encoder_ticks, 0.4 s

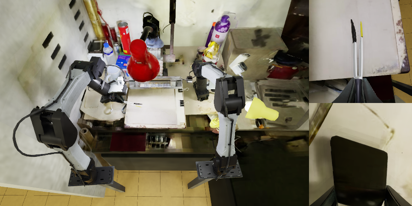R joints 6 128 99 -64 10 90, 417 -298 25, -2 -18 -98, -99 -10 4, 50. L joints -12 100 94 -81 36 85, 300 146 201, -8 -58 -81, -99 14 -1, 9. Camera -137 -5 855, 53 -1 -85, -5 -100 -2
2112,3500,3177,1322,2162,3073,50,1911,3186,3114,1130,2453,3019,9

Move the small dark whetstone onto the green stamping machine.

2112,3478,3203,1281,2156,3072,8,1911,3186,3114,1130,2453,3019,0
